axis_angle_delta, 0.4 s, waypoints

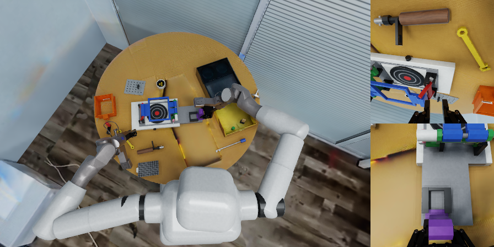R 476 -54 59, -4 50 -87, 100 8 0, 29. L 359 320 136, 51 -15 -84, -6 97 -21, 20. Camera 38 52 1227, 31 -1 -95, -2 -100 0

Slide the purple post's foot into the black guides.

right position: -0.2 1.9 0.0; rotation: 0.56 0.16 0.82 0.2; gripper: 0.0
left position: 0.0 0.0 0.0; rotation: 0.81 -0.41 0.42 0.1; gripper: 2.1
